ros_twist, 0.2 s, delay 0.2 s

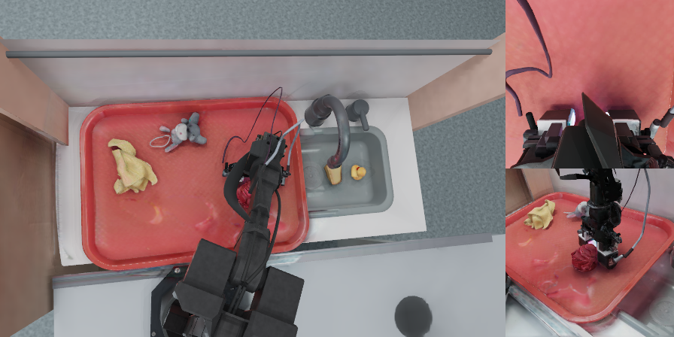R 232 -105 80, -19 3 -98, -13 -99 -1, 32. Camera 153 2 760, 14 -16 -98, -1 -99 16

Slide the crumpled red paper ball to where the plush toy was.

twist: {linear: {x: -0.021, y: 0.002, z: 0.000}, angular: {x: 0.00, y: -0.01, z: 0.01}}
gripper: {position: 0.032}
